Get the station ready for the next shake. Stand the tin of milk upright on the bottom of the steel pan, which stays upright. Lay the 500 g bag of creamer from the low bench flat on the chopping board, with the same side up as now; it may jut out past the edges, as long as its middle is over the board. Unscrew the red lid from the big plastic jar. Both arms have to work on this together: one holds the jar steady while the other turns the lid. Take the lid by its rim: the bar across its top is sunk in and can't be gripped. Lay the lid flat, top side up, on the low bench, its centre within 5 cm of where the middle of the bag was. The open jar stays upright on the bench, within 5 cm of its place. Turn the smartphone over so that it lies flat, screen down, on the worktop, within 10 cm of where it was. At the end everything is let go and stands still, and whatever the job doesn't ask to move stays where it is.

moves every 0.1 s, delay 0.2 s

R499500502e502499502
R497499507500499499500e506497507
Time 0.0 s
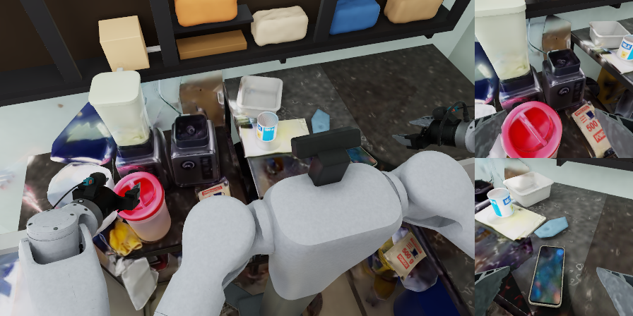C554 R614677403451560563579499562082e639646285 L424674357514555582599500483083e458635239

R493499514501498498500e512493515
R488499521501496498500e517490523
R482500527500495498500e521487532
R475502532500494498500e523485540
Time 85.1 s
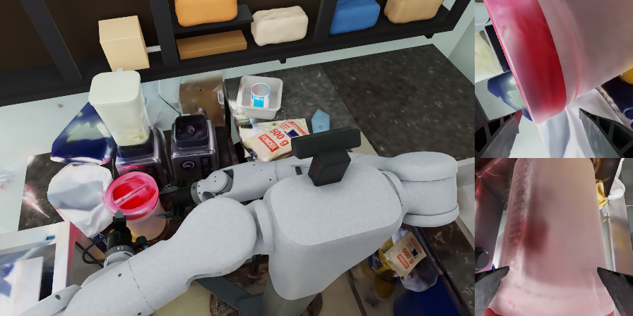C554 R427748379411546499501500400083e551679371 L400733361468535588483589458054e427640269

L496501504501503502500
L496501504501503502500
L496501504501502502500
L497501504501502502500
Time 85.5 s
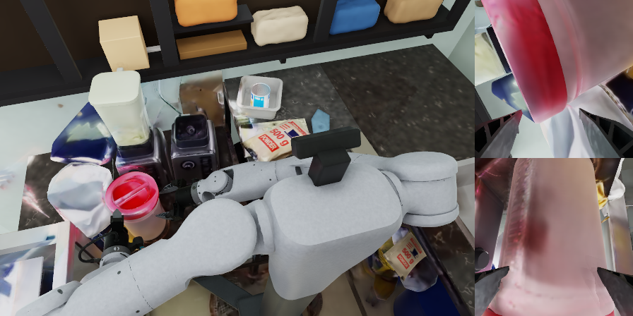C554 R427748379411546499501500400083e551679371 L398733362470533590479589460054e426641270

L497501503501502501500
L496501503501502501500
L496500503500502502500
L496500503500502502500
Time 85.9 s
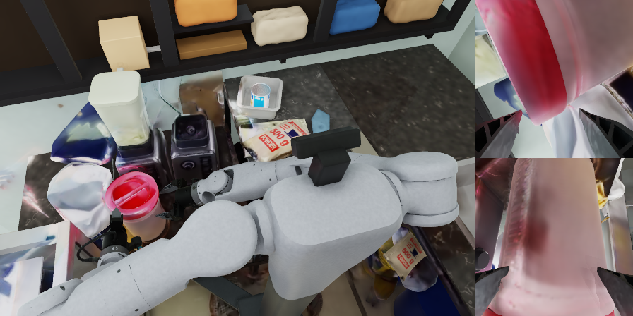C554 R427748379411546499501500400083e551679371 L397733364472531591476590462054e425642272

L497500503501503501500
L497501503501502501500
L496501503501502502500
L496501502
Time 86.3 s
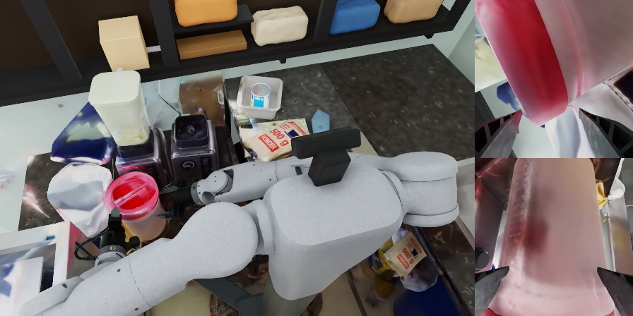C554 R427748379411546499501500400083e551679371 L396733365474530592473589464054e425644273

L495501501501501501500
L497501501
L498501500
hold
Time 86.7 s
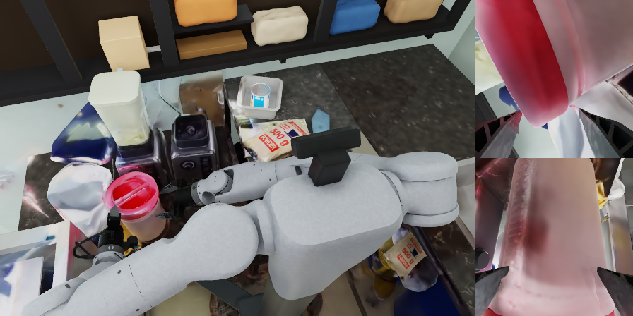C554 R427748379411546499501500400083e551679371 L395733366476528593471589466054e425645273

hold
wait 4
L503499503
L505497506
L506497507
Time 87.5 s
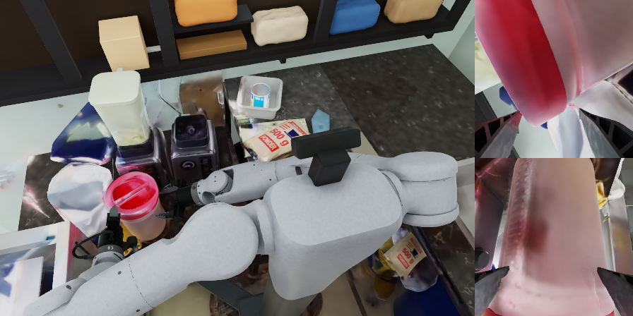C554 R427748379411546499501500400083e551679371 L395734366476528593471589466054e425646273

L504498506
L502499503500500500476
L502499502500500500476
L501500501500500501486
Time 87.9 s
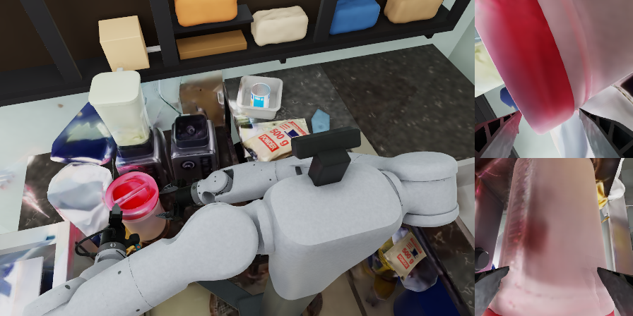C554 R427748379411546499501500400083e551679371 L396733368476528593471589466049e425646273

L501499501500501500489
L501499501500501500489
L501500501500500500489
L501494501
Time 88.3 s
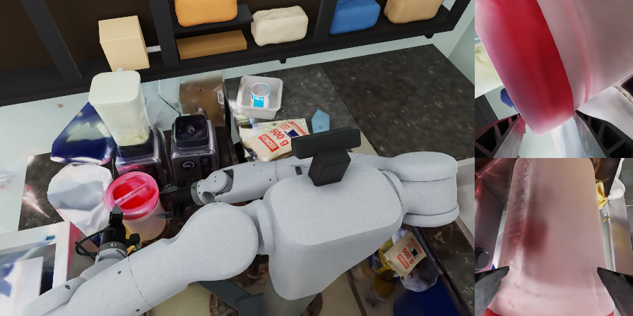C554 R427748379411546499501500400083e551679371 L397733368476528593471589465042e425645273

L501487501
L501484501
L501486501
L501487500
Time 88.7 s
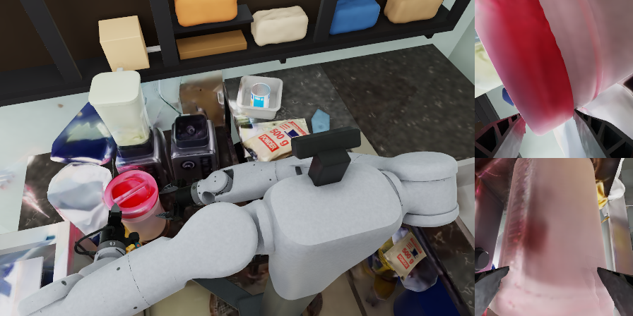C554 R427748379411546499501500400083e551679371 L396730368475528593471589465042e424642274

L501485500
L501484500
L500486500
L500492499
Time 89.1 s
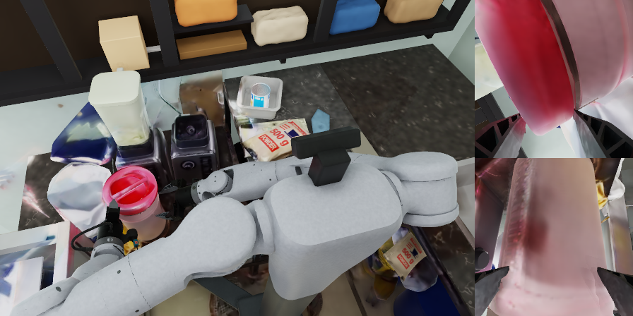C554 R427748379411546499501500400083e551679371 L397724368476528593470589465042e425639271

L500497499
hold
hold
hold
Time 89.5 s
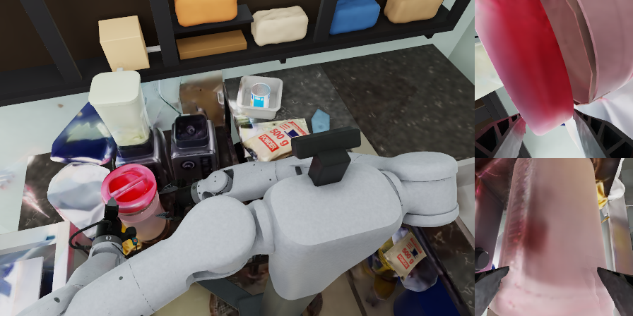C554 R427748379411546499501500400083e551679371 L397722368476528593470589466042e427638268

R501500500e501500500
R504499500499501499500e505501503
R509498500497501499500e512502506
R513495500496500500500e518503509
R519493502495501499500e524503511
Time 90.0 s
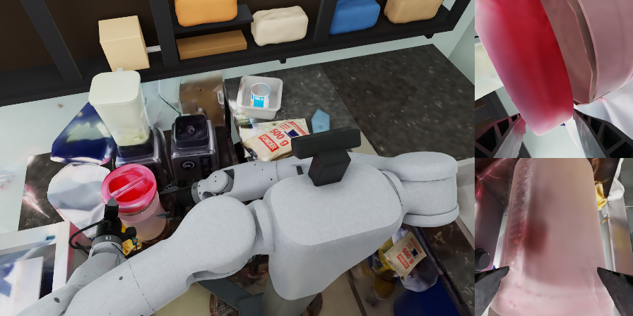C554 R428747379411546499500499400083e553680372 L397722368476528593471589466042e427638268

R523489502495501499500e530503513
R525483504495501500500e534502513
R528478506496501500500e538501513
R531472508497501500500e541499513
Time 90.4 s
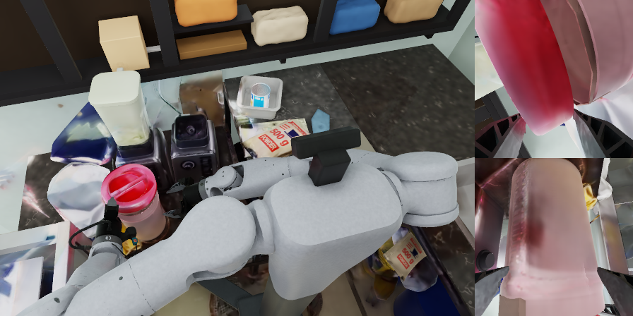C554 R435743379412547497500492400083e563680376 L397722368476528593471589466042e427638268

R533467508498501501500e544497511
R535463509e546495509
R537459508e546493507
R538457507502500502500e546491505
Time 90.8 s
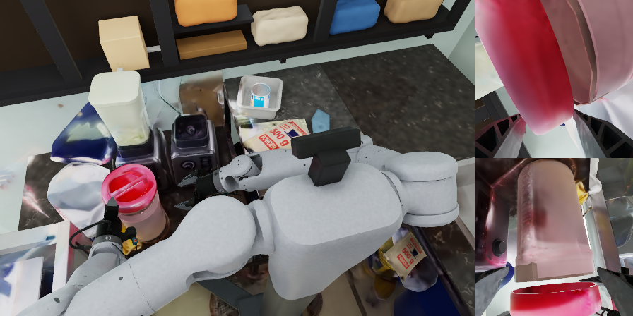C554 R447732380412547495499488401083e579680380 L397722368476528593471589466042e427638268

R538457505503500502500e544489503
R537459504504500501500e541488501
R534460501505500501500e537488499
R532464500505500500500e533488498
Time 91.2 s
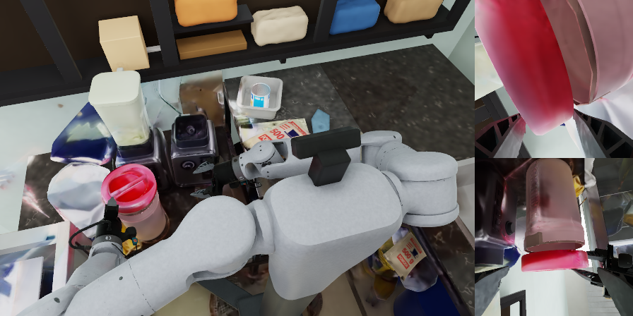C554 R461715382411545496500490400083e596677382 L397722368476528593471589466042e427638268

R528469498505499500500e529488497
R523475498505499500500e523490497
R517482497504500500500e517492498
R510489498e510495499
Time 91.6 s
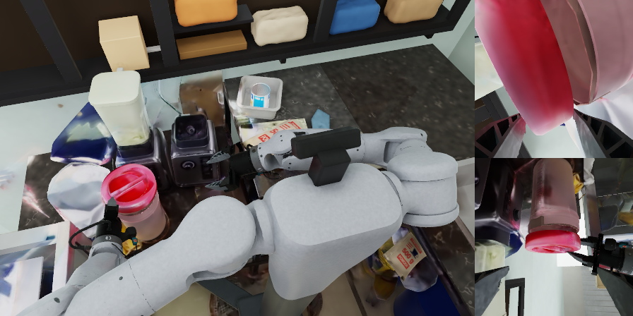C554 R473702381411546498501497400083e608673381 L397722368476528593471589466042e427638268

R504495500e504497499
R501498501
hold
hold
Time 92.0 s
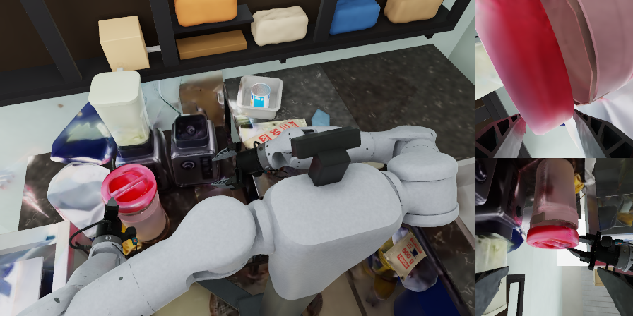C554 R477698380411546500500500400083e612671381 L397722368476528593471589466042e427638268

hold
L503499500501501501490e501501499
L511496499502505501490e504503494
L521493497505509502490e509506487
L531490495507511503490e514511482
L540491494508513503490e518515479
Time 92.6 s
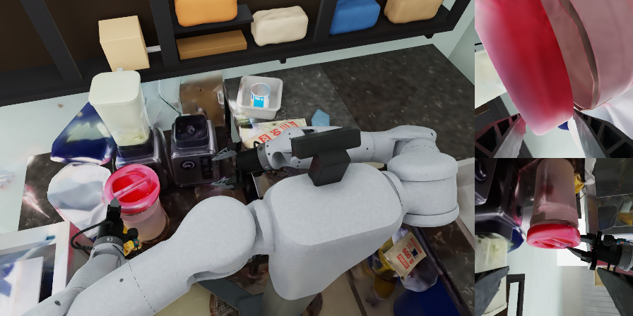C554 R477698380411545500500500400083e612671381 L401721368481526595468589469042e428639266

L549491494509515502490e521518478
L555492494509516501490e523521479
L557494494509515500490e524523481
L555495496509514500490e523523485
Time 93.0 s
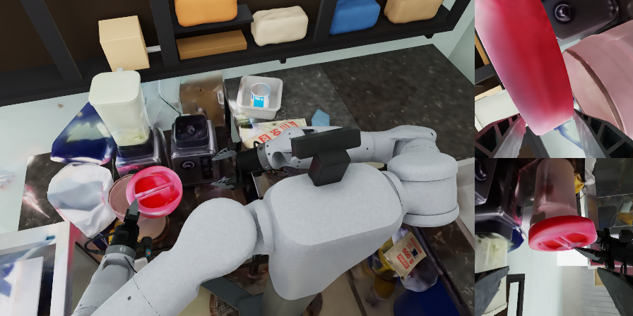C554 R477698380411545500500500400083e612671381 L419717366502515599459590487042e435645258

L549496497508512500490e520521489
L538497498506510500490e516517493
L523498499504506499490e510511496
L508498501e504505499
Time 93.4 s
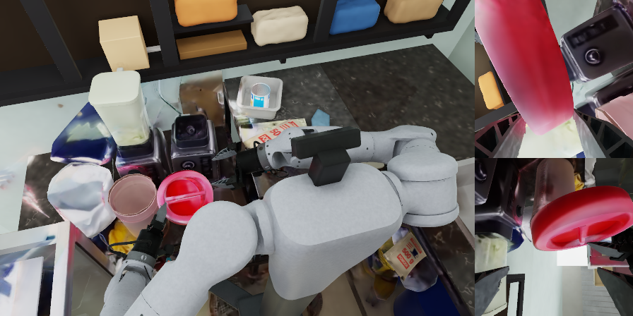C554 R477698380411545500500500400083e612671381 L441716363522504598457590505042e443652252

L502500501
hold
hold
hold
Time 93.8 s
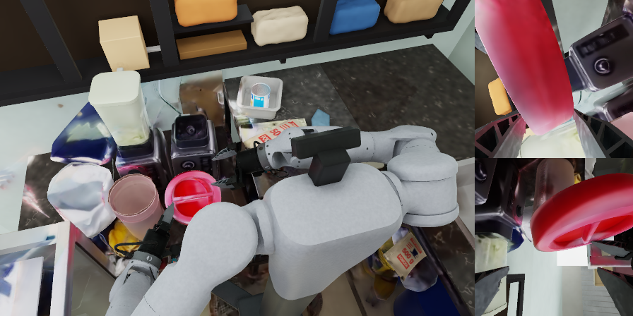C554 R477698380411545500500500400083e612671381 L445715363525502597458590509042e446655251

L497508499499498501490e503503499
L489527497496491502490e511515499
L483553497493484502490e521531501
L489575499491480500490e529546507
L505588507490480498490e535556516
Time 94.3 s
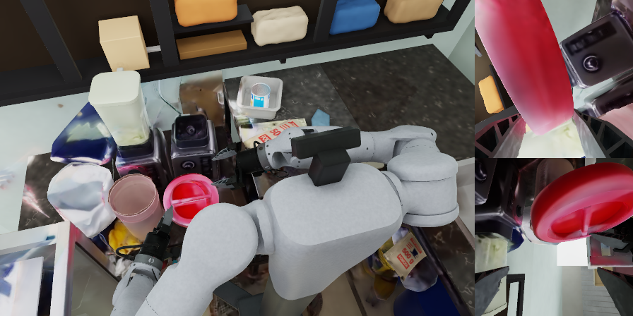C554 R477698380411545500500500400083e612671381 L442723363517506598456590502042e449660252

L527590518490483495490e538559527
L546581531491488494490e536556536
L556564539493493495490e532547540
L553544538496497496490e525535537
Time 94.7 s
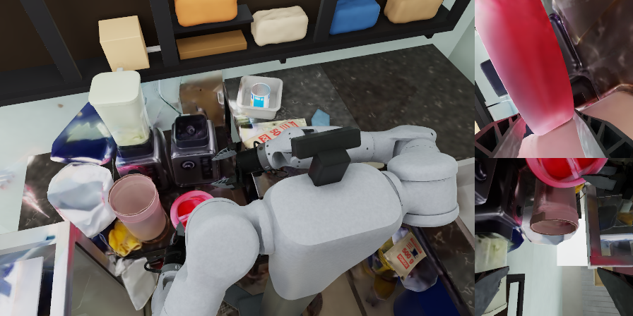C554 R477698380411545500500500400083e612671381 L447758366492522597461589477042e462679258

L537524527498499497490e516521525
L515509513e507508511
L502502503
L498501500
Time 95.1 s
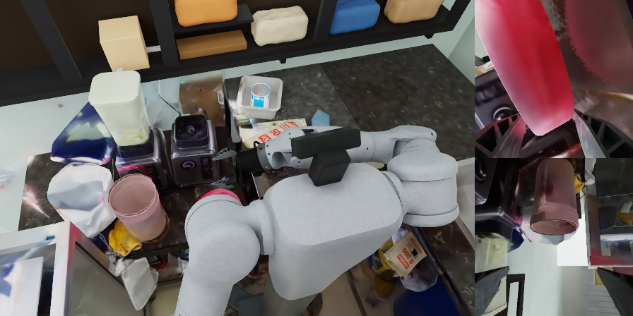C554 R477698380411545500500500400083e612671381 L464774378489528595467590470042e471692270

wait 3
L499506500
L500512500
L501515500
L502515500
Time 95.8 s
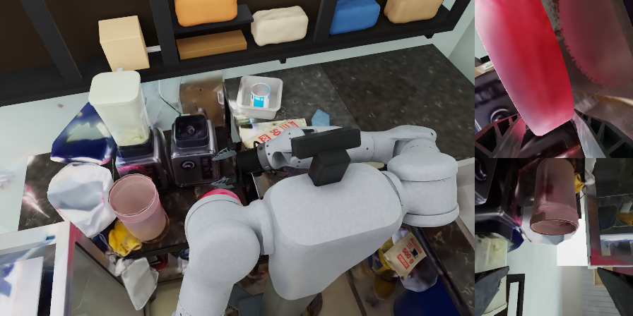C554 R477698380411545500500500400083e612671381 L464776378489528595466589470042e471693271

L501510500
L501507501
L502506501
L502504501500500500514
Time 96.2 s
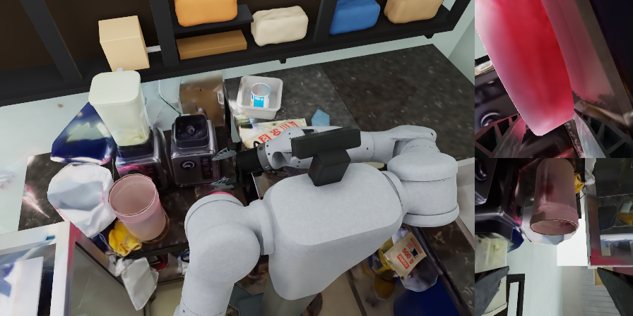C554 R477698380411545500500500400083e612671381 L464781378488528595466589470042e473696275

L502501500500500500511
L501500500500500500508
hold
hold
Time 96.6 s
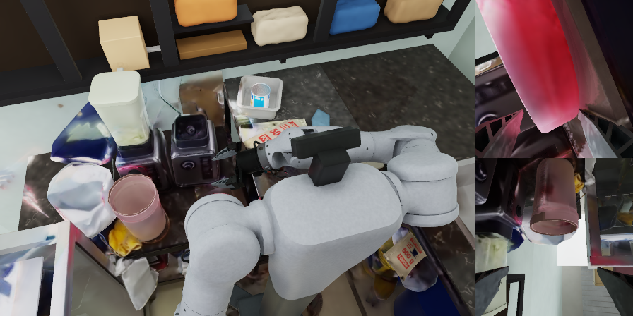C554 R477698380411545500500500400083e612671381 L464782378488528595466589470052e474696276

hold
L497500496
L493500493
L493500493
L495496491
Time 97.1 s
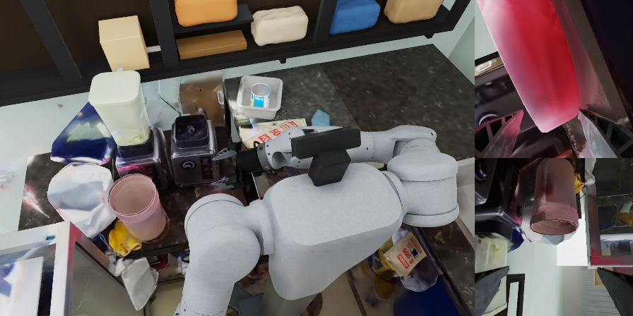C554 R477698380411545500500500400083e612671381 L464782378488528595466589470052e473696276

L497492489
L497491488
L498492489
L498492489500500500531
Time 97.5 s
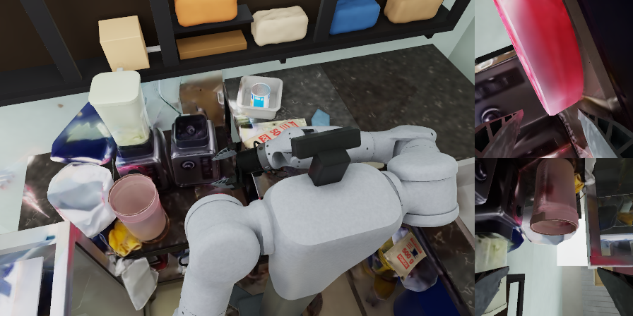C554 R477698380411545500500500400083e612671381 L462780374488528595466589470052e472694273

L497491488500500500531
L496490487500500500518
L497491489
L498495494
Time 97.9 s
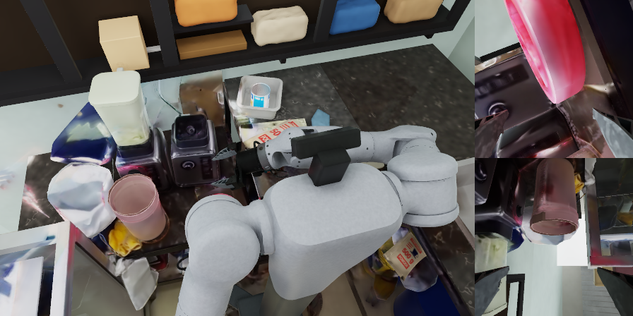C554 R477698380411545500500500400083e612671381 L462777370489528595466589470081e471691268

L498498498
L498500500
L498500500
hold
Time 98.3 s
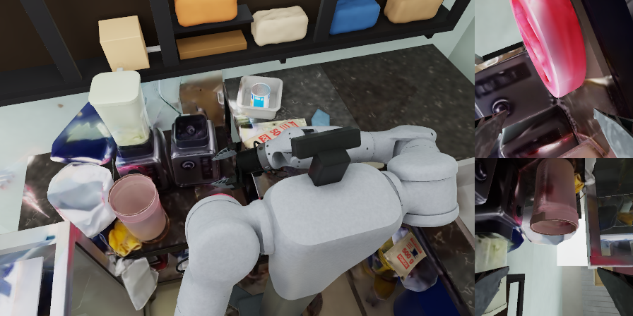C554 R477698380411545500500500400083e612671381 L462775368489528595466589470082e470690266

hold
hold
hold
hold
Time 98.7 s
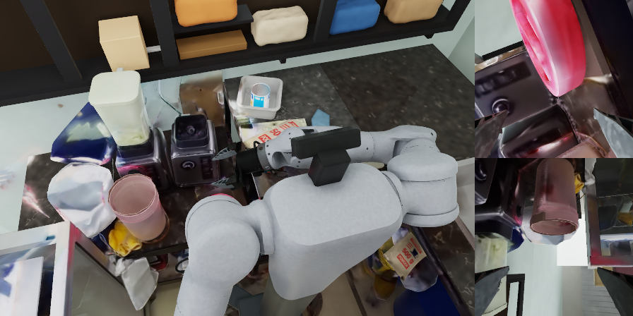C554 R477698380411545500500500400083e612671381 L462775368489528595466589470082e470690266

hold
hold
hold
hold
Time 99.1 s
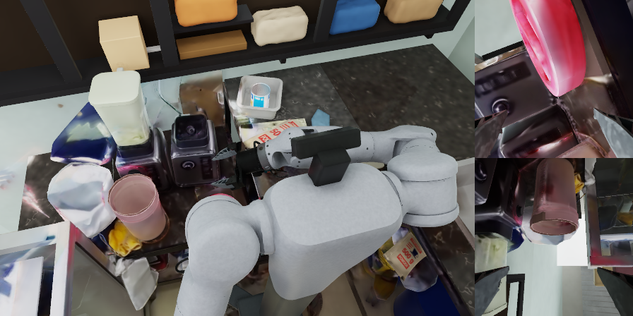C554 R477698380411545500500500400083e612671381 L462775368489528595466589470082e470690266

hold
hold
hold
hold
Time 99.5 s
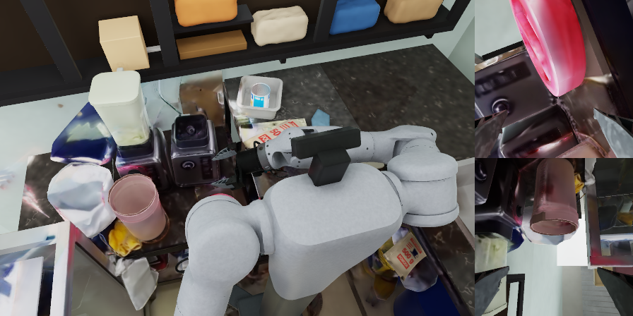C554 R477698380411545500500500400083e612671381 L462775368489528595466589470082e470690266

done
